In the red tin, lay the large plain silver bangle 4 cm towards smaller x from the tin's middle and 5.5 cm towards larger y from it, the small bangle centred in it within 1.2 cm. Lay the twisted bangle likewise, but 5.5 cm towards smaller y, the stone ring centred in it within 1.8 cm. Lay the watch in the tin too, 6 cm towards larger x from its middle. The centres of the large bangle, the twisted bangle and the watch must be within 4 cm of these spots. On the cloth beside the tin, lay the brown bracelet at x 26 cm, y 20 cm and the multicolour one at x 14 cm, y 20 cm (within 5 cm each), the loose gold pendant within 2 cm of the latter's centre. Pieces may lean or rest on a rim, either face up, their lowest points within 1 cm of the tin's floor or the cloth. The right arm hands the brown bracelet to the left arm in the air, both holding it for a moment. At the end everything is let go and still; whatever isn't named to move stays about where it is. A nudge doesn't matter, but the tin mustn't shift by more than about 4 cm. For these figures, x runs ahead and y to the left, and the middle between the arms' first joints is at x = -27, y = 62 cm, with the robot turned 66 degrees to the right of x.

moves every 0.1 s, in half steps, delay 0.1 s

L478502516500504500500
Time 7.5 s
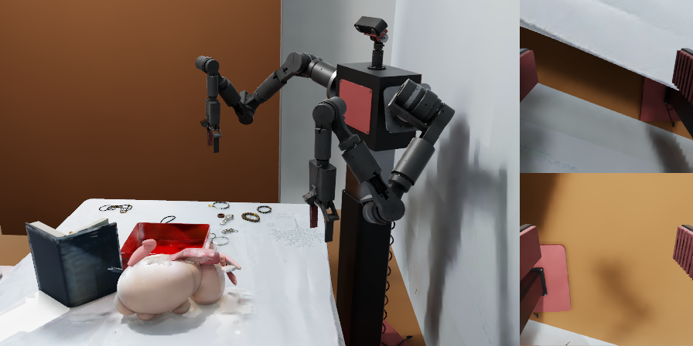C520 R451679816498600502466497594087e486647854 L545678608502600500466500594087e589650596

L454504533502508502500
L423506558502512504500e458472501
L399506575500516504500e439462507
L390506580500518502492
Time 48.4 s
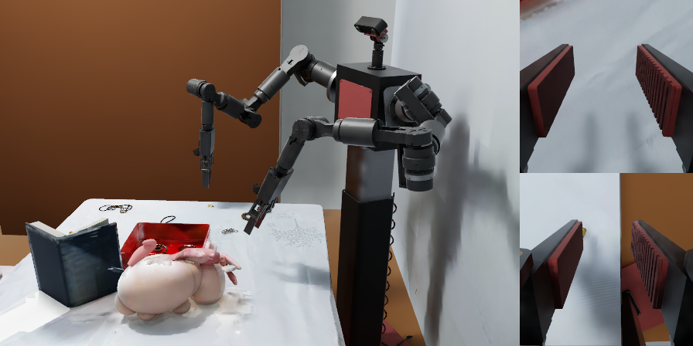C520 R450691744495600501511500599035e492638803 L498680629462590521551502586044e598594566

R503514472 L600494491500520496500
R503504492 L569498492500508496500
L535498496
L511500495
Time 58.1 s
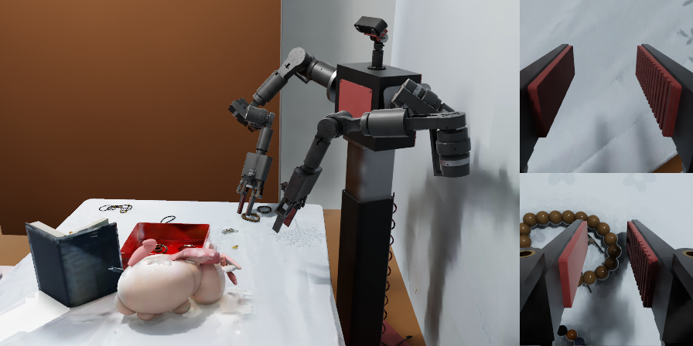C520 R486706713472585455415500552028e492649830 L517679628468591526563500578044e614584563

R498506498502500502482
R500500500500500502482
R500502500500500500483
Re490490501
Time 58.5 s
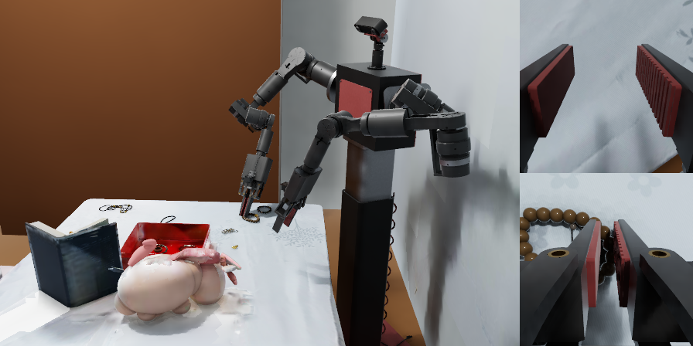C520 R486707711472584454415500552009e493649829 L517679628468591526563500578044e614584563

Re490490501
hold
hold
hold
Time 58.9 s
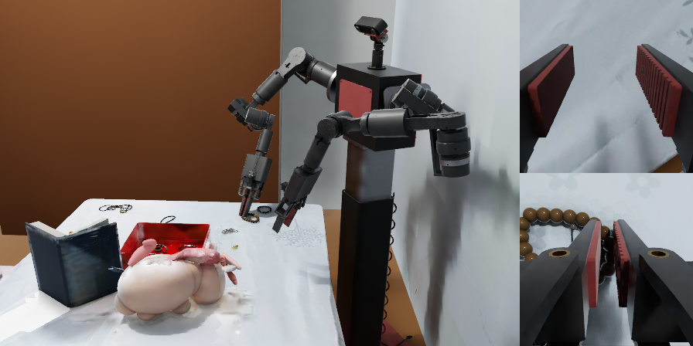C520 R485707711472584454415500552009e491648828 L517679628468591526563500578044e614585563

R500474496 L494498519502508502500
R499448488 L489496539506518505500
R506432444500476500500 L480494568509528505500
R511428405498454500500 L472494587513536508500
R509442390496448498500 L466490605515542510500
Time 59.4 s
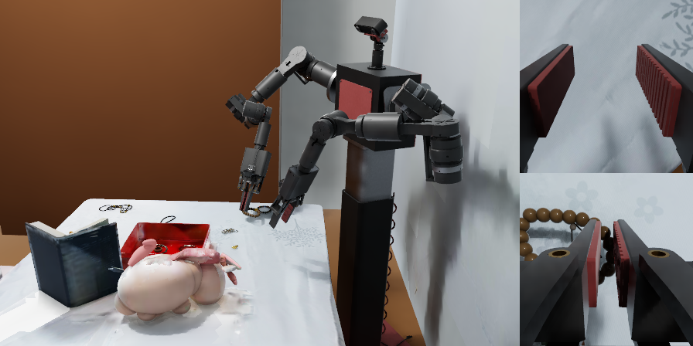C520 R486699705477586453409498540009e489643823 L514678637470589535575499566044e609590564

R509458388498446498500 L465490609515544508500e427590524
R509466388498448498500 L466490605515542508500e424586532
R513466385498450498500 L470492601517538506500
R511472409498466496500 L479494574511526505500
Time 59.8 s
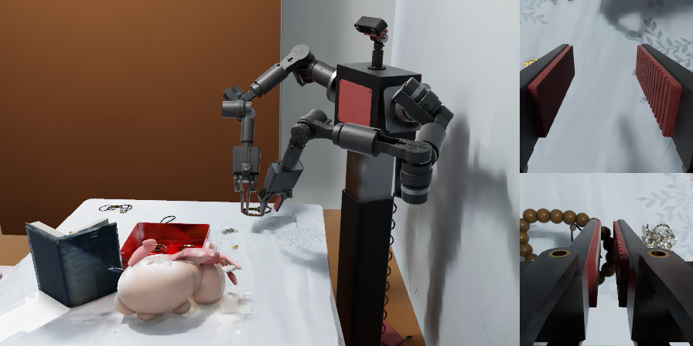C520 R488691683499585448400497498009e487633809 L508677658479582553592500538044e596605568

R508478432500484496500 L486496551508516503500
R508488463500492498500 L493498525504510500500
R505494489e510502487 L497498508
R502498498
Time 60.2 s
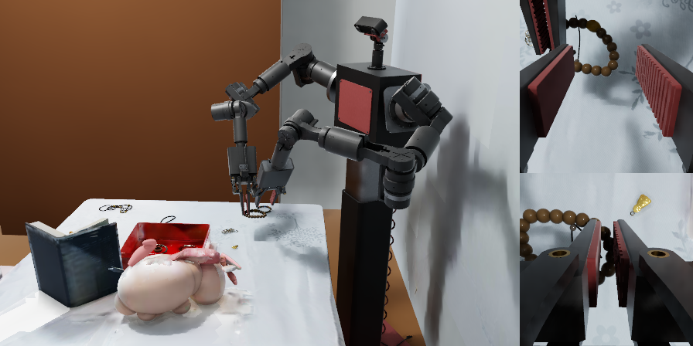C520 R489687671507585448401499486009e490626796 L505676667483579559596500528044e588611572

hold
hold
hold
hold
L501516512500500500485
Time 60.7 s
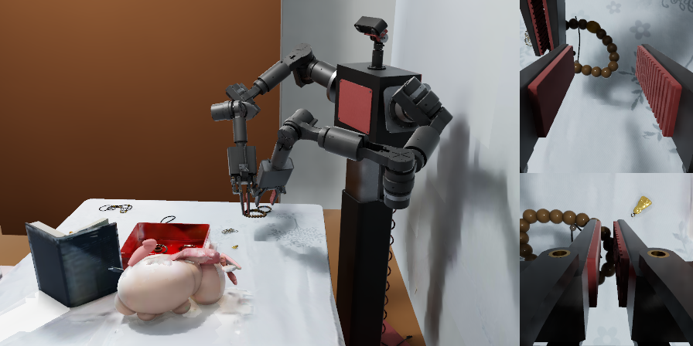C520 R490687671507585448401500486009e491626796 L505676667483579559596500528044e588611573

L501530526500500502485
L502538534500500500491
L500542534
L497534528
